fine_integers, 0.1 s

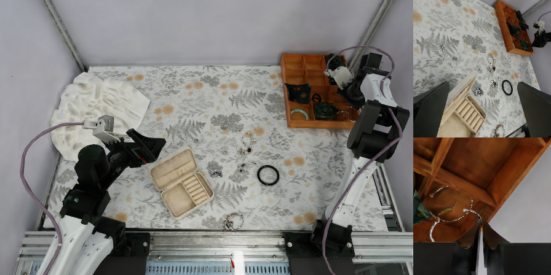R 487 -516 63, 38 -15 -91, 53 -78 34, 3. L 235 188 243, 87 -44 -20, -23 -73 64, 92. Camera -180 10 971, 51 2 -86, 1 -100 -2
48663,-51592,6348,26939,8930,4615,292,23461,18801,24346,19890,2418,13605,9220

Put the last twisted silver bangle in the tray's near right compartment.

48760,-50992,4351,27283,8933,4985,0,23476,18826,24363,19885,2419,13622,9220
